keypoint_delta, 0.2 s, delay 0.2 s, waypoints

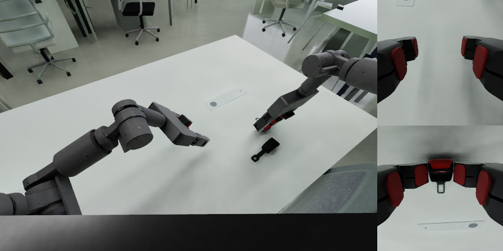R 404 741 585, -10 97 21, -89 0 -45, 30. L 37 683 497, 43 79 42, 60 9 -79, 106. Base. Head 0 52. Camera 764, 0 79 62, 100 0 0

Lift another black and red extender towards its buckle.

R499500499493499496510500505 L499500500501500499501501500 B499500500
